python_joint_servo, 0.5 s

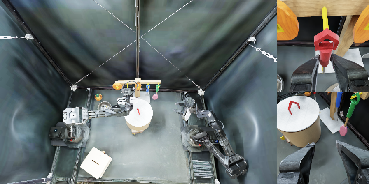R joints -67 -54 46 -137 -56 131, 156 -267 309, 39 76 -52, 89 -46 -2, 39. L joints 14 16 0 60 72 -99, 281 66 222, 84 4 -54, 5 -100 1, 17. Camera -204 -17 1252, 44 0 -90, 3 -100 1
right.servo_j([-1.175, -0.948, 0.795, -2.398, -0.973, 2.292])
right.gripper.move(0.039)
left.servo_j([0.250, 0.279, -0.006, 1.047, 1.250, -1.735])
left.gripper.move(0.017)

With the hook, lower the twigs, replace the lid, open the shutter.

right.gripper.move(0.038)
left.servo_j([0.257, 0.271, -0.015, 1.064, 1.239, -1.723])
left.gripper.move(0.000)
